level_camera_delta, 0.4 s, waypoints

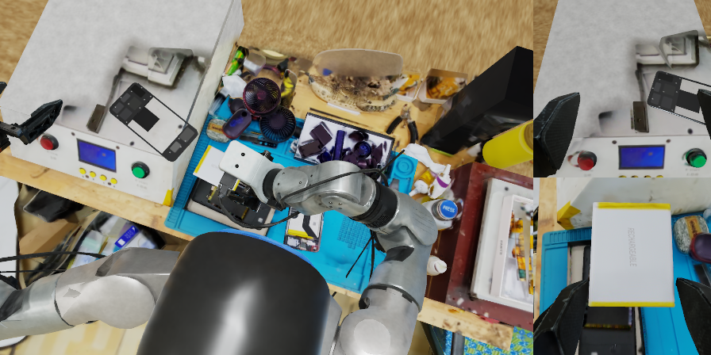R -56 587 118, -65 71 27, 43 5 90, 60. L -330 435 198, 28 53 80, 94 0 -33, 82. Camera 702, 0 98 19, 100 0 0

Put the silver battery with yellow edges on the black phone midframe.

R412444557498513497486 L500500500500500500500
